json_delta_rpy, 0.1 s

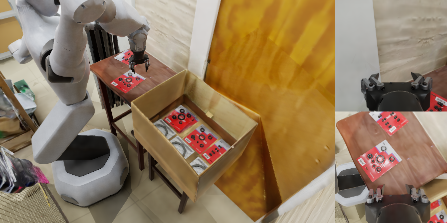R 338 -102 149, 12 25 -96, 97 -23 6, 59. L 417 343 149, 94 -23 -27, -24 -97 -1, 90. Camera 19 -933 846, 34 56 -75, 88 -47 5

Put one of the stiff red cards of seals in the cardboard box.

{"right": {"position": {"x": -5.2, "y": 23.1, "z": -13.0}, "rotation": {"roll": -1.2, "pitch": 1.0, "yaw": 2.0}, "grip": 0.64}}
